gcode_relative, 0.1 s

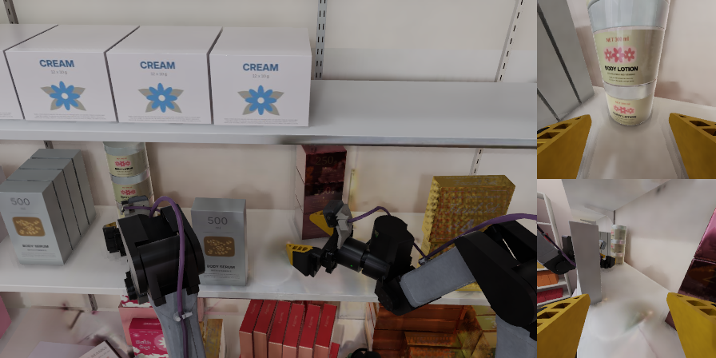R 369 80 108, 50 86 5, 85 -51 11, 92. L 474 462 45, 93 36 -7, 36 -93 0, 92. Camera -348 123 662, 86 3 -51, 4 -100 0

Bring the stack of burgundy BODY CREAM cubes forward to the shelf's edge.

T1 G91 G1 X3.6 Y-5.2 Z5.2 A0.6 B-0.9 C-2.1 S92.6
T2 G91 G1 X0.0 Y0.0 Z0.0 A0.0 B0.0 C0.0 S92.8
